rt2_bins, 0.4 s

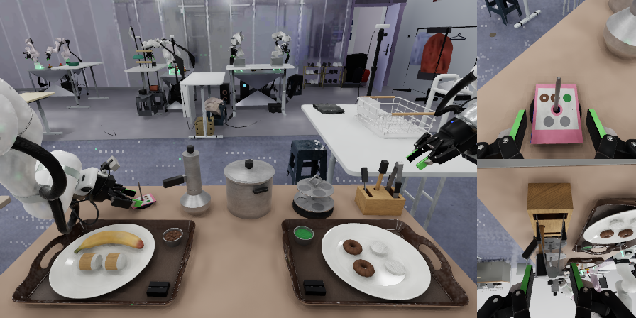R 654 -564 181, 0 68 -74, -100 2 1, 52. L 667 374 28, 48 -67 -57, -81 -59 1, 79. Camera -102 -24 555, 90 3 -43, 3 -100 -2

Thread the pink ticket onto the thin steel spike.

0 128 128 128 128 128 128 106 114 147 144 128 128 128 28
